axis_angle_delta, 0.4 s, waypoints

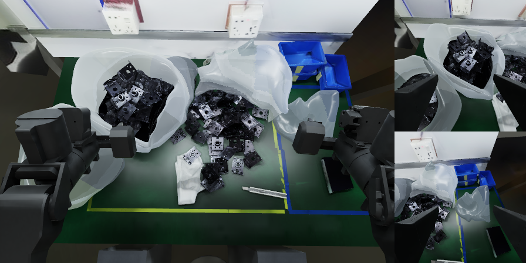R 348 -271 293, 77 -8 -63, -10 -99 -1, 86. L 347 233 271, 74 0 -67, 1 -100 2, 86. Camera 153 15 761, 35 0 -94, 1 -100 0

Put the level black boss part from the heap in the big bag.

right position: -3.6 -10.2 1.0; rotation: 0.01 0.06 -1.00 18.2
